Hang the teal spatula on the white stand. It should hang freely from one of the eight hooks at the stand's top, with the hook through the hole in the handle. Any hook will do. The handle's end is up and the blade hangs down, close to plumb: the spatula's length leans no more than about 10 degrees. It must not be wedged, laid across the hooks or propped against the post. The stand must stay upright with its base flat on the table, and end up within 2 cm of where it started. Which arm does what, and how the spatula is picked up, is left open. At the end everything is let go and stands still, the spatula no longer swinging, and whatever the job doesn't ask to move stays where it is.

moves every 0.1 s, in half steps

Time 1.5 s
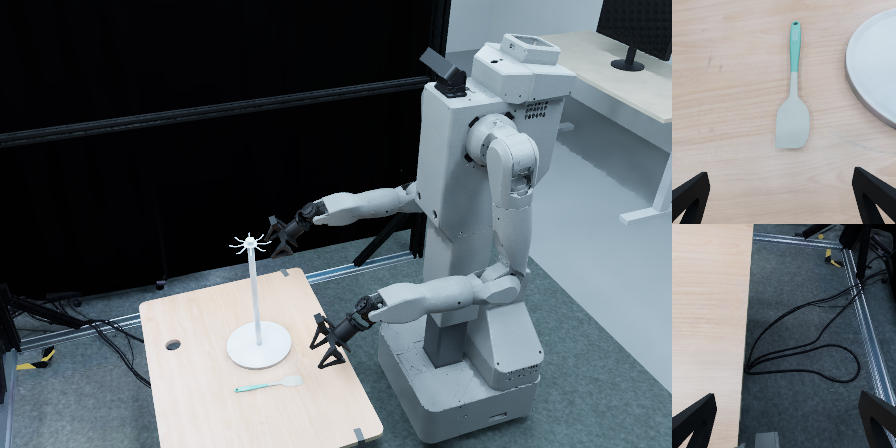C534 R440838707423562483468485594089e586808746 L487839572427562470472513595089e630808625 E500549

B520500500
B520500500
B520500500
B520500500
B520500500
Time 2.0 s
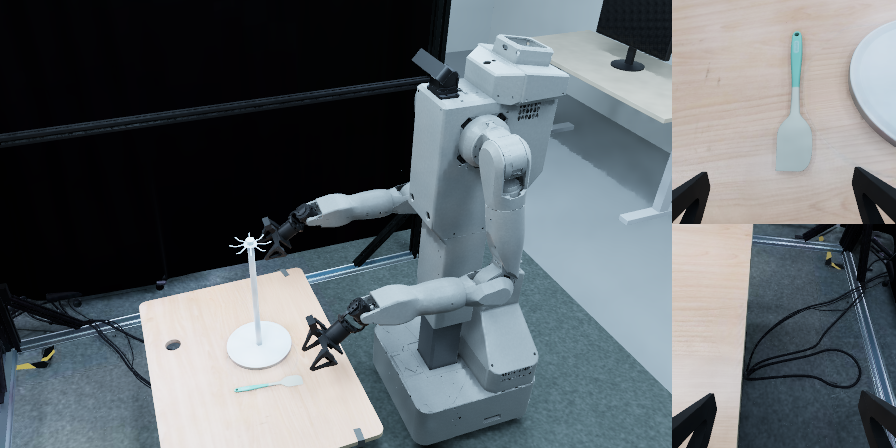C534 R435838705423562483468485594089e581808744 L481839570427562470472513595089e624808623 E500549

B515500500
B510500500
B505500500
hold
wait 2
L478502497504500495491
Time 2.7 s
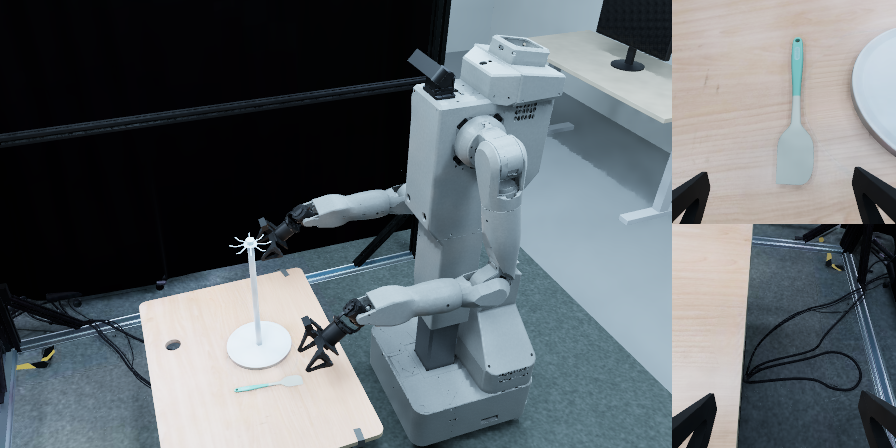C534 R432838704423562483468485594089e578808743 L479839569427562470472513595087e619808621 E500549

L454506493508502490491
L429500484510502489481
L418492480510502489486
L427494486510500489493
L429500486510500489487
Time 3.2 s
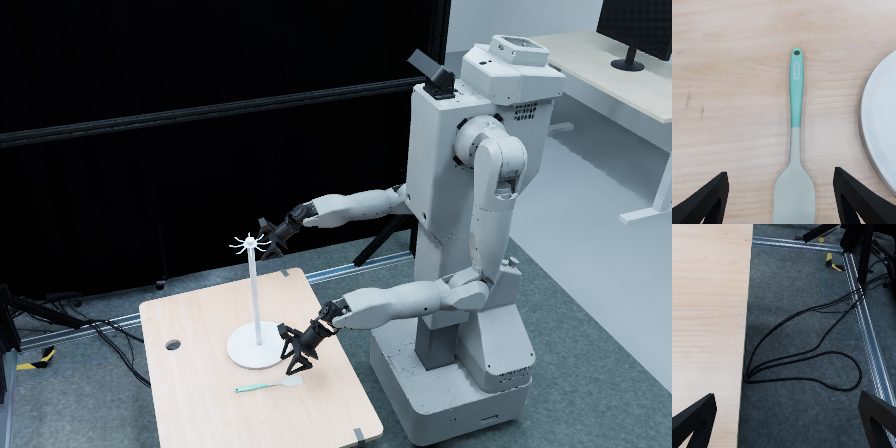C534 R432838704423562483468485594089e578808743 L464840564435572476473508596062e602806615 E500549

L427504486510502489487
L434508488508502488494
L432506487508502490490
L435508486507500492490
L441508488507500492494
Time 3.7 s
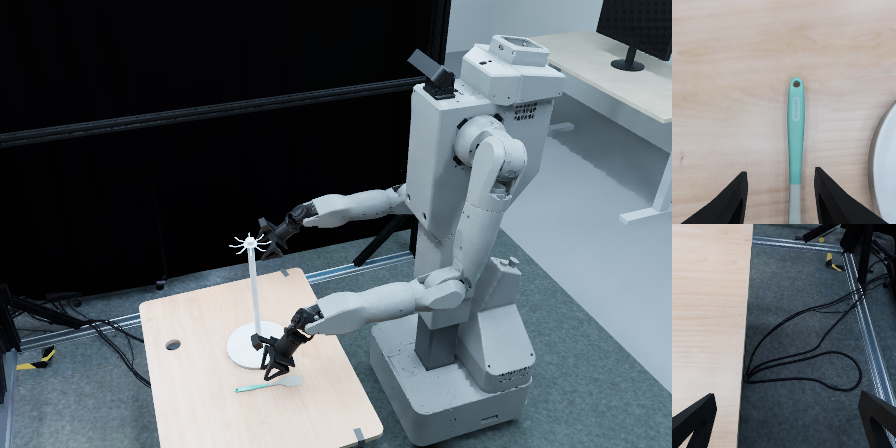C534 R432838704423562483468485594089e578808743 L449844560442579481474504597041e583800609 E500549

L455504495506502496500
L467506497503502497500
L474510495
L480514497501500496500
L479508499
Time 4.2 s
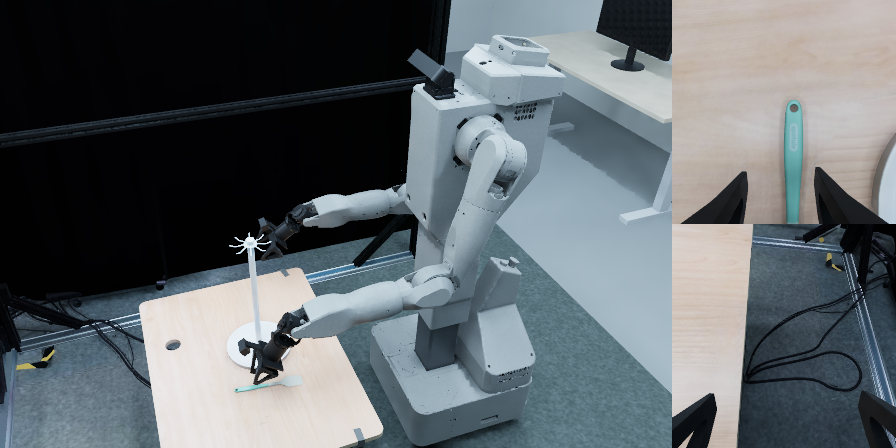C534 R432838704423562483468485594089e578808743 L443847559445582484475502597041e574795607 E500549

L481504500
L479500499502500501500
L483502501
L483504501
L487504502
